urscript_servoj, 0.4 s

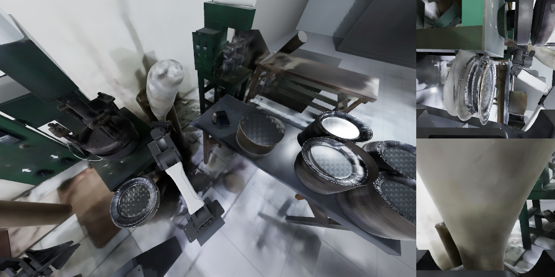R joints -2 151 90 66 28 10, 651 -289 34, 86 -50 8, -47 -85 -22, 47. L joints 52 132 75 -80 62 54, 247 289 33, 48 -82 -32, 10 -30 95, 51. Camera -8 -210 674, 46 -34 -82, -59 -80 0
servoj([-0.0296, 2.6347, 1.5782, 1.1487, 0.4917, 0.1817]) # right
rq_move(93) # right
servoj([0.8997, 2.2963, 1.3088, -1.4035, 1.0892, 0.9447]) # left
rq_move(80) # left

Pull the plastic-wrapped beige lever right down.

servoj([0.0141, 2.5404, 1.3134, 1.2479, 0.9507, 0.4510]) # right
rq_move(114) # right
rq_move(82) # left
